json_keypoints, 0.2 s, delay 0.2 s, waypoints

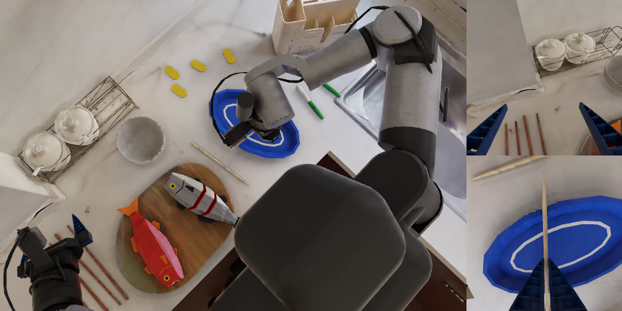R 299 -226 239, 2 -1 -100, 99 -11 3, 5. L 443 322 354, 80 -20 -57, -27 -96 -4, 101. Camera 141 30 1240, 15 -15 -98, -70 -71 0
{"right": {"points": [295.8, -224.7, 359.1, 286.4, -225.0, 238.8, 311.1, -227.6, 239.5]}, "left": {"points": [347.2, 345.9, 422.8, 426.5, 264.1, 351.5, 458.9, 380.6, 356.6]}}

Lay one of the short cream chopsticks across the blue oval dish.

{"right": {"points": [281.7, -236.9, 358.6, 272.0, -239.3, 238.6, 291.6, -235.3, 238.6]}}
